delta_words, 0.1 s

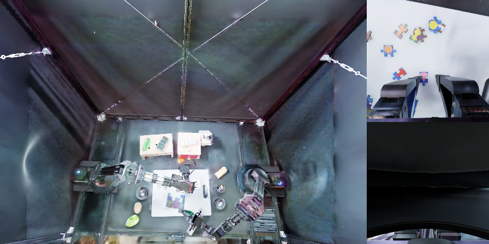R 43 1232 16, -77 34 54, -57 1 -82, 0. L 64 1222 154, 0 99 14, 98 -3 18, 22. Camera 1252, 3 90 44, 100 -4 0

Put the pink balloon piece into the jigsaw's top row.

R right 2 down 4 away 1 tipright 1 L left 3 down 4 tipleft 1 close 1
